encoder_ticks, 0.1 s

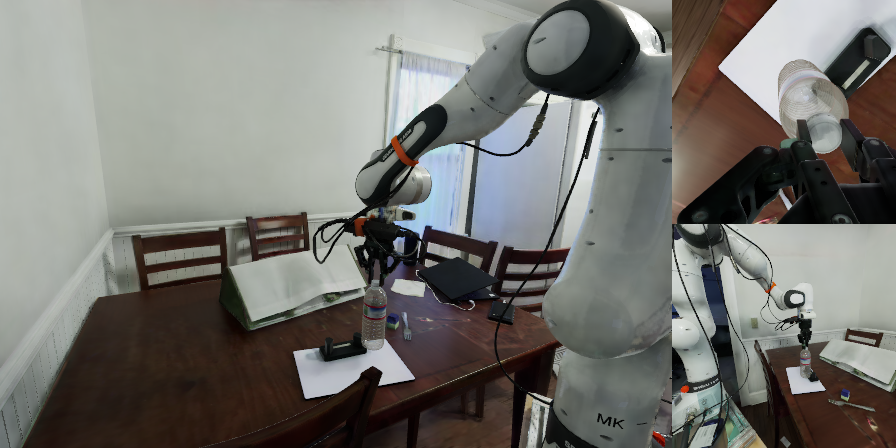R joints -25 -1 1 -133 2 133 60, 468 -202 254, 1 2 -100, 100 10 1, 28. Camera 89 553 589, 55 -81 -21, -82 -57 2
1761,2036,2064,534,2076,3565,2727,28

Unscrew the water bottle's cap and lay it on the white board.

1786,2026,2095,546,2054,3537,2889,0
